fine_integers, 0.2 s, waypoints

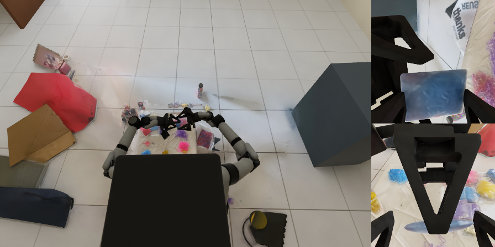R 479 9 387, -14 93 -35, 99 15 0, 78. L 479 22 377, 14 -87 -47, -8 47 -88, 53. Camera -154 -15 1420, 52 -1 -85, -1 -100 1
47855,924,38706,-13289,-15534,-9299,7803,47891,2176,37691,-2166,26187,-15626,5332

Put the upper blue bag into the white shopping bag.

47888,831,38731,-13289,-15524,-9277,4158,47874,2165,37675,-2147,26202,-15626,4284
